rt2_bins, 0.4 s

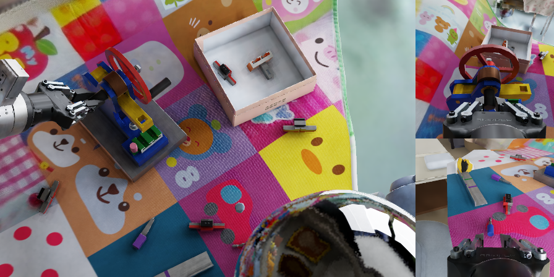R 212 -105 18, 26 76 -59, 95 -32 0, 29. L 544 91 180, 22 -68 -70, -95 -32 1, 20. Camera 33 93 1113, 35 -15 -92, -40 -92 0

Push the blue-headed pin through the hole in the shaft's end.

0 130 134 124 128 128 128 182 128 128 128 128 128 128 255
